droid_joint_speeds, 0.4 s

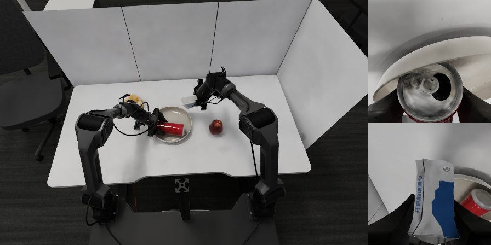R joints 26 119 -99 12 52 101, 444 -73 133, 25 33 -91, -96 -6 -29, 36. L joints -15 119 -69 -52 46 -53, 358 90 32, 0 -60 -80, 97 -18 14, 57. Camera -185 -24 953, 53 1 -85, -2 -100 -3

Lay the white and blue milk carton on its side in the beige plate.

[0.01, 0.02, 0.16, 0.48, -0.24, 0.11, 0.70, 0.00, 0.00, 0.00, 0.00, 0.00, 0.00, 0.48]
